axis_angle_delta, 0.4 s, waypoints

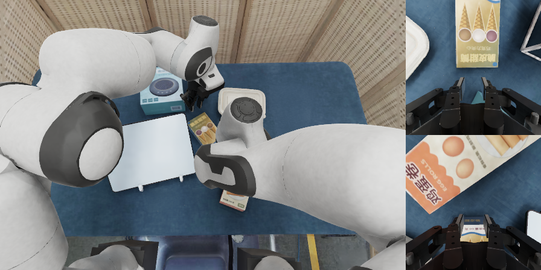R 396 -70 73, 6 8 -100, -63 78 3, 34. L 568 36 72, -23 9 -97, -61 76 21, 28. Camera 137 -19 826, 38 2 -92, 6 -100 0

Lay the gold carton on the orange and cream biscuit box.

right position: 0.1 0.8 -4.4; rotation: 0.12 0.52 -0.84 0.5
left position: -1.4 0.2 -4.0; rotation: -0.69 -0.72 0.08 0.2; gripper: 2.8
